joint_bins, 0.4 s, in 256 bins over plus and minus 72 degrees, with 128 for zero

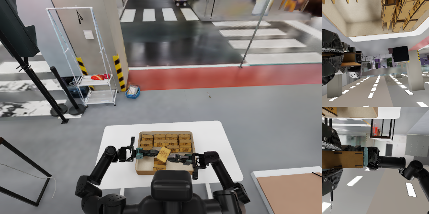R joints -18 -32 17 -83 81 -72 -34, 378 -24 227, 9 98 16, -9 -15 98, 34. L joints -37 45 -38 -81 120 68 -13, 416 42 228, 5 -99 -15, -9 -15 98, 3. Camera -98 42 1249, 69 -3 -72, -5 -100 -1

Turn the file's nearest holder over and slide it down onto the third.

130 123 130 126 126 130 125 56 124 129 128 134 124 133 122 47
